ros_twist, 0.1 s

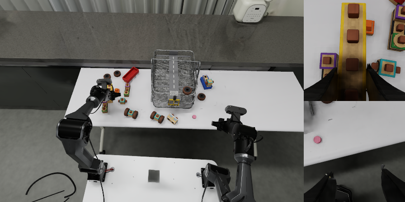R 207 -335 200, 52 -10 -85, -19 -98 0, 55. L 405 287 106, 49 9 -87, 16 -99 -1, 31. Camera -130 -2 938, 52 3 -85, 5 -100 -1

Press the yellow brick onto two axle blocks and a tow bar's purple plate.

right_twist: {linear: {x: 0.000, y: 0.000, z: 0.000}, angular: {x: 0.00, y: 0.00, z: -0.03}}
right_gripper: {position: 0.056}
left_twist: {linear: {x: 0.034, y: 0.063, z: -0.011}, angular: {x: 0.00, y: 0.00, z: 0.00}}
left_gripper: {position: 0.017}
